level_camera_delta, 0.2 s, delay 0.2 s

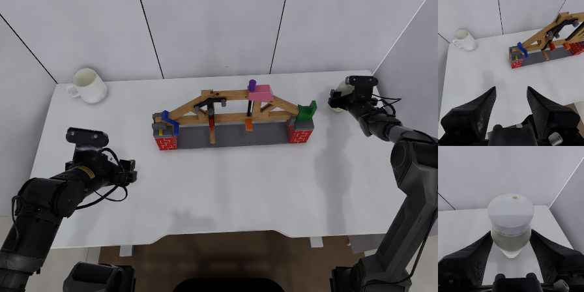R 402 758 566, 0 54 84, 100 1 -1, 69. L -242 584 248, 12 79 60, 98 -1 -17, 59. Camera 834, -2 90 44, 100 2 0

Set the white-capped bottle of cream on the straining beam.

R499500501500500500495 L500500500500500500501
